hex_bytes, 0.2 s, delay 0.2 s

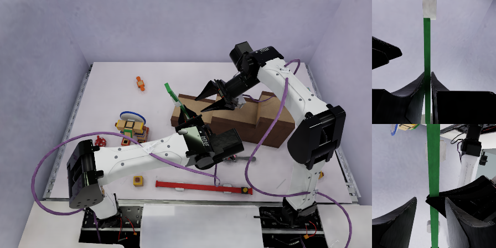R 41 579 413, -77 60 -22, 39 17 -91, 40. L -14 565 379, -20 40 89, -90 29 -33, 7. Camera 836, -2 86 51, 100 2 0

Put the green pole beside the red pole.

8188128467F27FA8104EB800800800800800800FFF
